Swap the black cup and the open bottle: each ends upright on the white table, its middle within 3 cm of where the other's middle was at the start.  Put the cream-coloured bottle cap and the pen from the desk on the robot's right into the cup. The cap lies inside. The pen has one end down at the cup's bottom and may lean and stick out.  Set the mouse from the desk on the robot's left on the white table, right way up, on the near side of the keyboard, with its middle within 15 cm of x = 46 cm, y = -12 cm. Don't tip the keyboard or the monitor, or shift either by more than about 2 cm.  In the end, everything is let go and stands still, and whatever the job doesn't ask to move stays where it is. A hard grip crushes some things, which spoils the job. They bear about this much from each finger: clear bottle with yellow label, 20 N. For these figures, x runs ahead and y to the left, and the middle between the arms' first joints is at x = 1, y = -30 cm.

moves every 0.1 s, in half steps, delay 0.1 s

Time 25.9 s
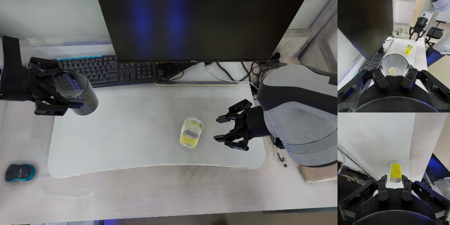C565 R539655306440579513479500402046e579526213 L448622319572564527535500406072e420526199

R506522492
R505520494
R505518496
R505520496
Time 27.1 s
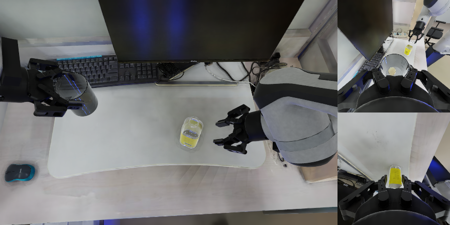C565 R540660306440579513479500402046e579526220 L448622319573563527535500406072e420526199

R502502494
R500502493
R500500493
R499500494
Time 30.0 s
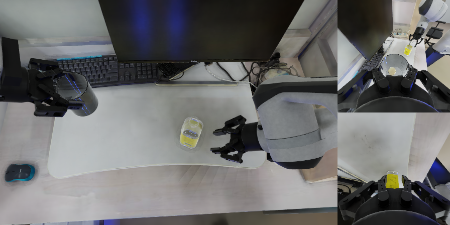C565 R539672302437577513478499402046e577527233 L448622319573563527535500406072e420526199

R464562526499500492500
R459542527499498492500
R458530524500498493500
R461524524500498493500
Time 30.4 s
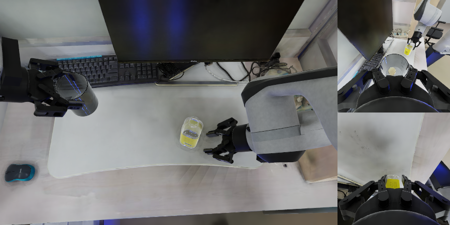C565 R533677304438577512479498402046e574529242 L448622319573563527535500406072e420526199

R465522522500500493500
R466522520500500493500
R463522520499500492500
R444522526497496493500
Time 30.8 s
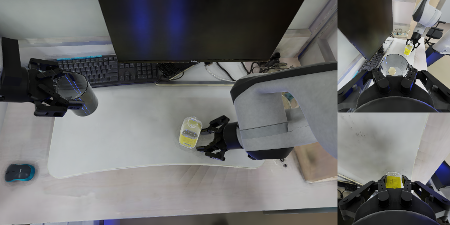C565 R528677306438577513479499402046e572530244 L448622319573563527535500406072e420526199

R423522531497492493500
R418524532497492493500
R409526533497490493500
R407526534497490493500
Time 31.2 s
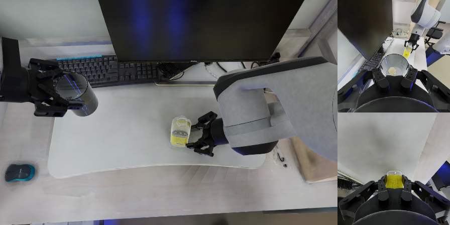C565 R517677309437577510484500401046e570532248 L448622319573563527535500406072e420526199

R407528537497490493500
R406528536496490492500
R404530534496488492500
R403530532496488492500
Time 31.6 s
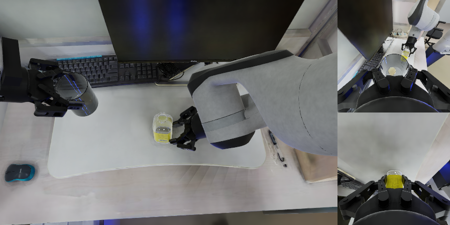C565 R504676312437577506491500400046e565534252 L448622319572563527535500406072e420526199

R403530529497490493500
R401530525497490493500
R402530523497490493500
R399530521497490493500
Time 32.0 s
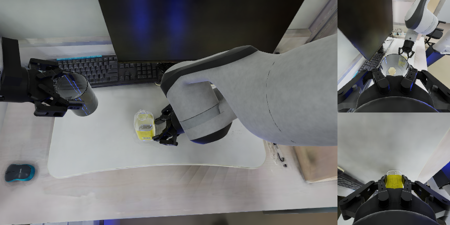C565 R490676314437577501497500400046e561538256 L448622319572563527535500406072e420526199

R397530520499490494500
R400530519499490494500
R414532517499492494500
R427532519499496494500
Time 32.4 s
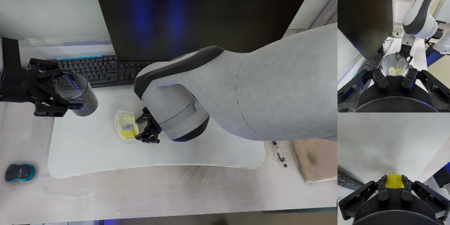C565 R476676315437577497504499400046e556541260 L448622319572563527535500406072e420526199

R441532517499500494500
R448530517500502493500
R460530515500502493500
R466528513500502493500
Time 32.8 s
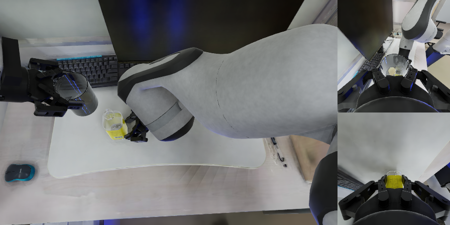C565 R469677316437578496505499400046e553543262 L448622319572563527535500406072e420526199

R485522511
R500518510
R537498510
R570478506
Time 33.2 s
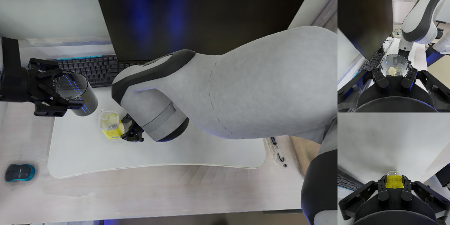C565 R467677316437578496506499400046e552544262 L448622319572563527535500406072e420526199

R585468502
R587460496
R561470490
R538484485
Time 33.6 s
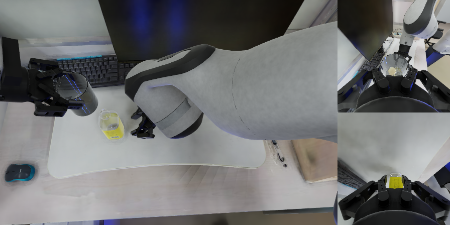C565 R478672318438579498504501400046e557540258 L448622319572563527535500406072e420526199

R519496487
R511506488
R506508492
R506510495
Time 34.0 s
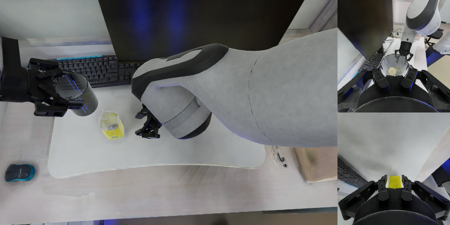C565 R480670317438579498504500400046e559538255 L448622319572563527535500406072e420526199

R505508496
R503506500
R502504501
R500502503
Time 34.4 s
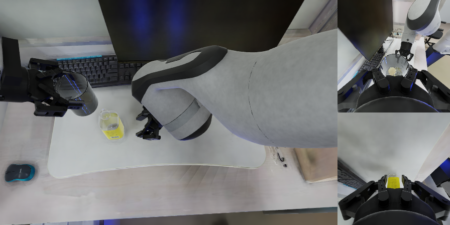C565 R480671316439579497504499400046e559538255 L448622319572563527535500406072e420526199

R500502503
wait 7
R523500502503488500494
R549500501505476496494
R576496500508466496500 L524500498
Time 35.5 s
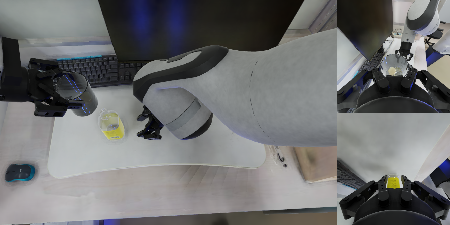C565 R482672316440580494509499400040e560538256 L448622319572563527535500406072e420526199

R594492499511460495500 L551498495
R601484496511456495500 L576498490
R602480492512454494500 L594498486
R599476490513454495500 L602498482
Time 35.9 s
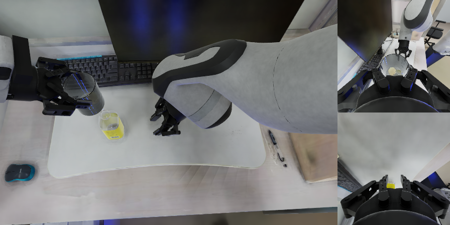C565 R496673317446582484530501405040e564536256 L456622319572564526534500406072e421526199

R595476487513454495500 L602496477
R595478487513454495500 L601492476
R595478487513454495500 L597492474
R596480490513452495500 L597490474
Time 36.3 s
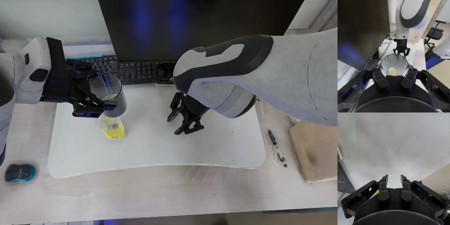C565 R511672316454585476551504414040e568535254 L472623318572565526534500406072e423526199

R595480492515452496500 L596492473
R593480493514452498500 L595492474
R592480492514452498500 L595492474
R591480494514452498500 L594496476
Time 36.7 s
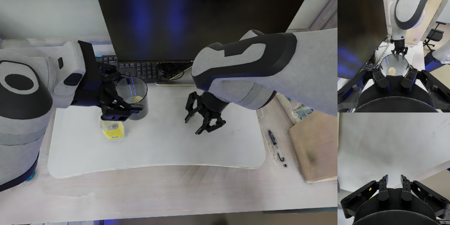C565 R525671316462588471568505427040e571533253 L485622316572564526534500406072e425526199

R591480494515452496500 L594500479
R591480494513452495500 L593510480
R590480495512452497500 L592516485
R590480495514452498500 L593522490
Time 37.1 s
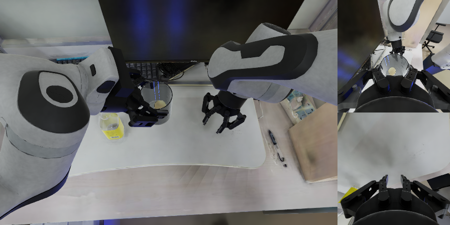C565 R540670316473590467584505445040e574532251 L499622312573564526534500406072e427526200

R590480495514452498500 L592526495
R590480495514452498500 L590538498
R590480495514452498500 L586548500
R587480496514452498500 L573564501
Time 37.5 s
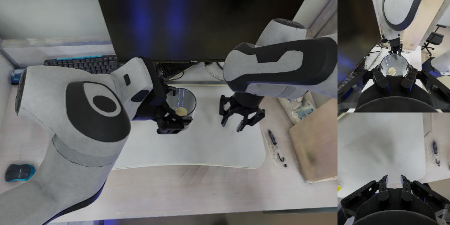C565 R557669316486593466595504470040e577531249 L514626309573563526536498407072e433526206

R587480496512452497500 L564576504505502504490
R587480496512452497500 L544586507505502504490
R586482497514452498500 L532594511506502505490
R586482497514450498500 L518596513508502503490
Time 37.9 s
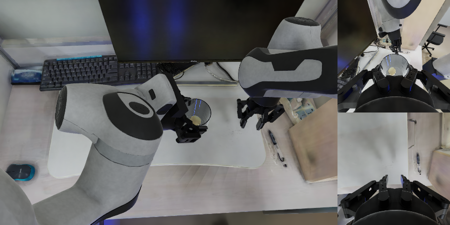C565 R571668315497595467600501493040e580530246 L522638308573563525535497407072e441527215

R587482499514450498500 L509598514508502503490
R585492502517448497500 L506598512506502502490
R580502506518446498500 L507596510506504502490
R563526506517458500500 L507588510506504499490
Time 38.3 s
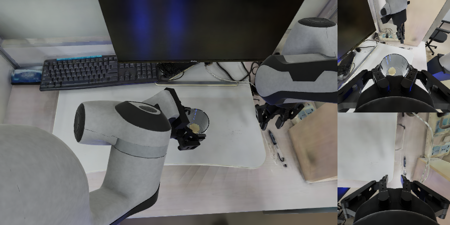C565 R585667315507595470599497514040e582529244 L523652308572565526536498407072e447530223

R545542505513472502500 L505576513506504499490
R530550507510482503500 L504562515507504497490
R522550511508488503500 L503548517508504499490
R514542515508490503500 L500532517508502499490
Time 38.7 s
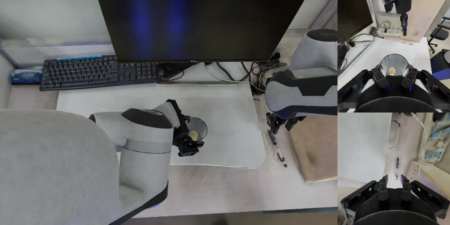C565 R594673313511596475596496527040e583530245 L523665308571565525536497407072e453534231

R508538516508492503500 L501520516508502499490
R503532517508494503500 L501512516508502496490
R500528517508494503500 L501506513508504496490
R500526517508494503500 L498506513507504497490
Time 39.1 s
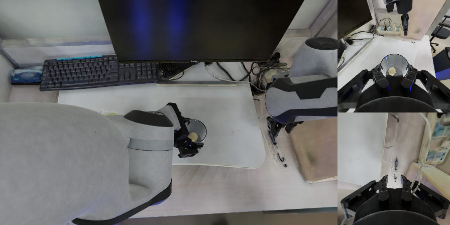C565 R595678313511596475596496528040e583531249 L524668308571565525536497407072e455536234

R500524517508494503500 L496506512507502497490
R500524517508494503500 L496506512507502497490
R500524517508494503500 L499506512507502497490
R500518517508496503500 L499502512507502497490
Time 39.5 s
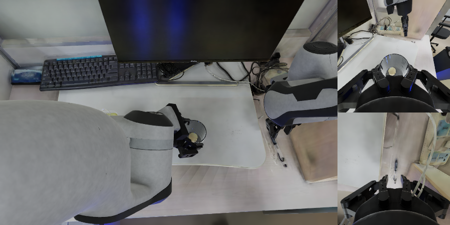C565 R596681313511596475596496528040e583532252 L524669308571565525536497407072e456536235

R499512519508496503500 L497502510508502499490
R497506518508496503500 L497502510508504499490
R496504519508494503500 L496502509507504497490
R496502519508494503500 L496502509507504497490
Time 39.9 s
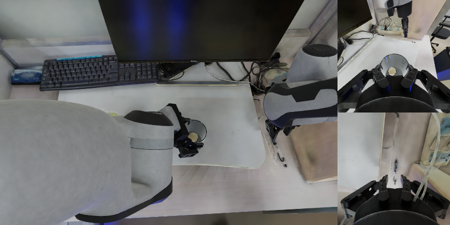C565 R596682313511596475596496528040e584533253 L524670309572565526535498406072e456536235

R496502519509494501500 L497502508506502499490
R497502515506496502500 L496502505
R497502508 L500500500
R498502503
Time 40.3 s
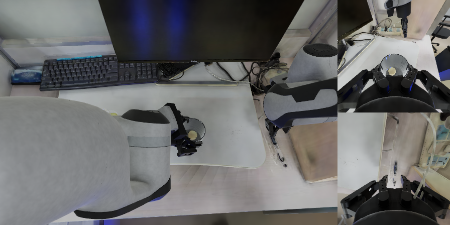C565 R596682315511597478595496530040e584533253 L523670310572564527535500406072e456537235

hold
hold
hold
hold
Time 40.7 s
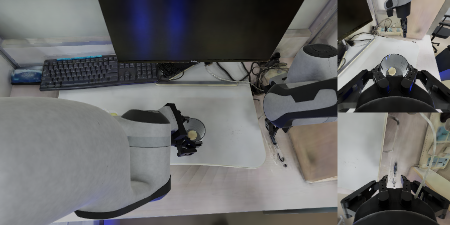C565 R596683316511597478595496530040e584533253 L523670310572564527534500406072e456537235

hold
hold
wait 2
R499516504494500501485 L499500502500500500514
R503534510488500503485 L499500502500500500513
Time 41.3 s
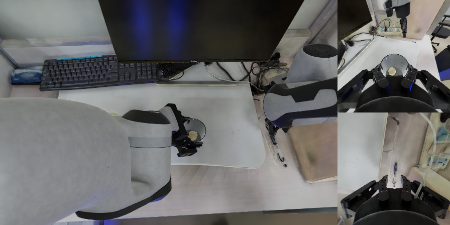C565 R596683315511597478595496530037e584534255 L524670310572564527534500406072e456537235

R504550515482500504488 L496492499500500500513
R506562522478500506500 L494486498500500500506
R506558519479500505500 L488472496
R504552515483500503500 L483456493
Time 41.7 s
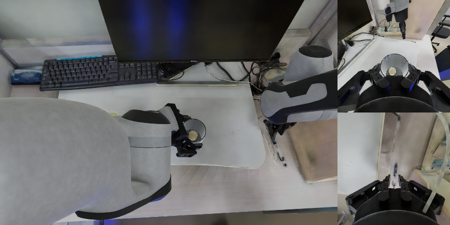C565 R597690317510596472595500531025e584537262 L524670310572564527534500406085e456536234

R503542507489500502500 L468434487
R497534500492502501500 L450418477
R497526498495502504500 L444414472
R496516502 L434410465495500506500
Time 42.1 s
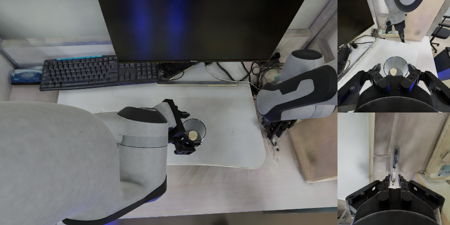C565 R598696316510594468595501532025e584541268 L521663310572563527534501406085e452534231

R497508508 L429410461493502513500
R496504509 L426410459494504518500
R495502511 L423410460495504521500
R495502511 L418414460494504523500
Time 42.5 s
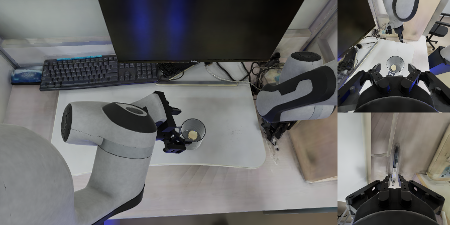C565 R598697316509594468595501531025e584542269 L512650307568569524532502405085e442528218

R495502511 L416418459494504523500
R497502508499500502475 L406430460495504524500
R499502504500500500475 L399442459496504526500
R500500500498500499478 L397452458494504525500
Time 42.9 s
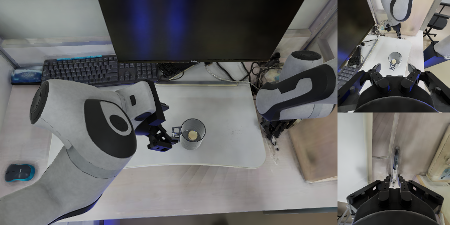C565 R598697317508594468595502531012e584543270 L501640305560578520528503404085e433526206

R497484500500500500488 L393466457494504525500
R496468505500500500488 L392478459494504525500
R495452506501500498488 L392486459493504527500
R494426495507500497490 L392492462495504528500
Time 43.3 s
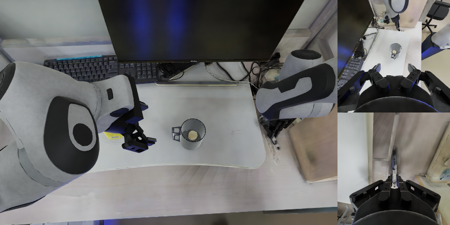C565 R597696318508595469595502531012e584542268 L487635301551584516524503403085e427526195

R491404481513500495490 L392496465495504528500
R489390467519502494490 L391498466495502528500
R485380460515502493490 L391500466496502529500
R479378458512500494490 L390502468495502531500
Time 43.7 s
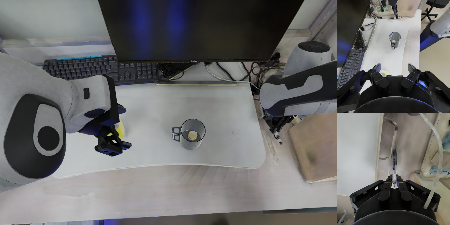C565 R596685320508597476595500531012e584536259 L472635299542590512521503402085e426527188

R476380461507500493490 L392502469495502531500
R466390468510504493490 L392506469495502531500
R458398472516510492490 L392510469495504531500
R451408475520514492490 L392514469497504532500
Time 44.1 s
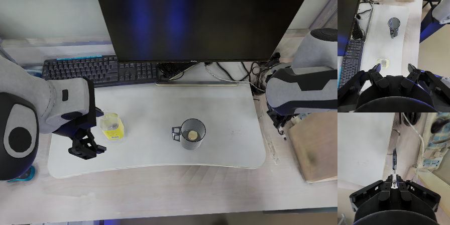C565 R592670319509598481595497530012e583530244 L458636296531595509517503402085e427528184

R441416475529518491490 L392520469497504532500
R435422478536524491490 L393524470497504532500
R430426481541526490490 L393528470497504532500
R428430483546528491490 L393530470495506531500
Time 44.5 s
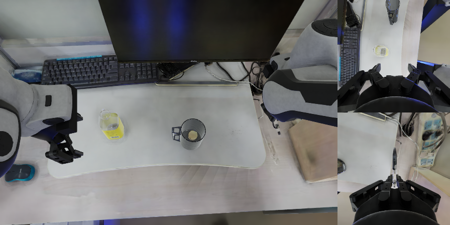C565 R584661320509599492598492521012e582527232 L445638294521598506515503401085e428528183

R430432484546528491490 L395536471495508531500
R431432483547528492490 L395540474494508533500
R432432481547528492490 L399546476494508533500
R434434479549528493490 L401550480497510532500
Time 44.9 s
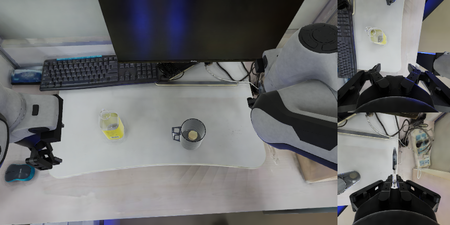C565 R572651321513599511599487505012e580526218 L431643291509600503513502401085e430528183

R435434478550528492490 L400554485497510532500
R440434477550528492490 L402556486498510530500
R446434476550530492490 L402556486498510530500
R450432477550530492490 L403554487496510529500
